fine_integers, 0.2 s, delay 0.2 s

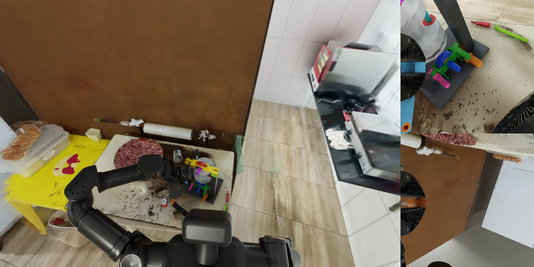R 284 157 208, 53 81 23, -33 -5 94, 13. L 420 110 229, 27 -33 -90, -18 90 -39, 14. Camera -121 26 1207, 68 1 -73, 4 -100 2
28350,15700,20804,2696,16122,18917,1345,42027,11010,22913,-3420,28373,-5424,1416

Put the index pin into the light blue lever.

29731,15024,22074,4035,14815,19835,0,41069,8933,24323,-1432,28016,-4543,0
